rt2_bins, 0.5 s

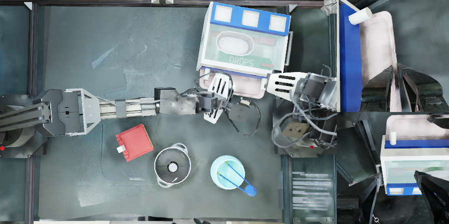R 121 -317 217, 27 -5 -96, 16 99 0, 49. L 107 -224 55, 20 -68 -71, -88 19 -43, 3. Camera 1 -1 861, 6 -3 -100, 0 -100 3

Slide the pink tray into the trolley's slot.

0 128 128 128 128 128 128 33 128 128 128 128 128 130 184
